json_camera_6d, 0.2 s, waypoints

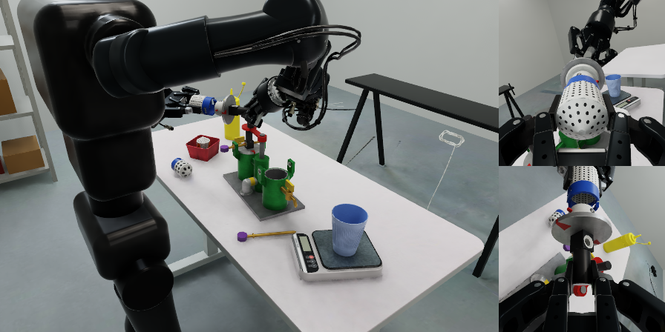R -5 -144 1004, -47 16 87, 28 -90 32, 23. L -131 -169 1052, 93 18 -33, -37 61 -70, 52. Camera 652, 0 -88 -48
{"right": {"position": [-0.005, -0.144, 1.004], "rotation": [-0.836, -0.397, -0.378, 0.284, -0.904, 0.320], "gripper": 0.023}, "left": {"position": [-0.131, -0.169, 1.052], "rotation": [-0.075, -0.768, -0.636, -0.370, 0.614, -0.697], "gripper": 0.052}}

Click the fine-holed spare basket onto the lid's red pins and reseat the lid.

{"right": {"position": [-0.005, -0.144, 1.004], "rotation": [-0.834, -0.404, -0.376, 0.289, -0.900, 0.326], "gripper": 0.000}, "left": {"position": [-0.131, -0.169, 1.051], "rotation": [-0.060, -0.803, -0.593, -0.374, 0.569, -0.732], "gripper": 0.010}}
